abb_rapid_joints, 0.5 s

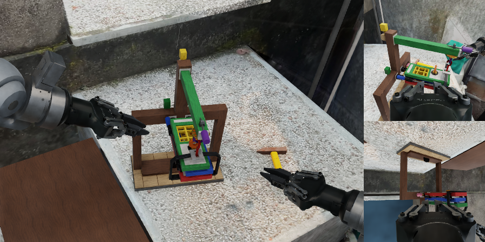R joints -99 3 57 109 -102 7 32, 518 -264 210, 65 72 -24, -74 67 1, 13. L joints 118 45 -85 -88 -100 26 40, 559 6 308, 24 -81 -53, -94 -33 7, 20. Camera 2 3 869, 71 -10 -69, -7 -100 7
T_ROB_R: MoveAbsJ [-99.4,3.5,57.0,109.0,-102.4,6.5,31.8], vmax, fine, tool0;
T_ROB_R: g_MoveTo 13.5;
T_ROB_L: MoveAbsJ [118.3,44.9,-85.2,-87.6,-99.6,26.4,40.1], vmax, fine, tool0;
T_ROB_L: g_MoveTo 20.1;

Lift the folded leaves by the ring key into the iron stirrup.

Stop;
